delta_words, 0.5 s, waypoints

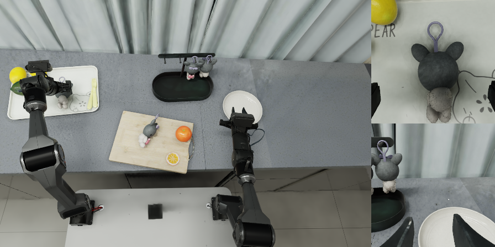R 305 810 467, 9 18 98, 99 -7 -8, 31. L -433 874 557, -15 85 51, 98 6 18, 101. Camera 984, 10 89 44, 99 -12 0

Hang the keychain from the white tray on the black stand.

R down 22 away 6 tipnear 4 cw 1 tipleft 2 close 1 L left 1 down 28 away 10 tipnear 9 cw 4 tipright 5 close 1
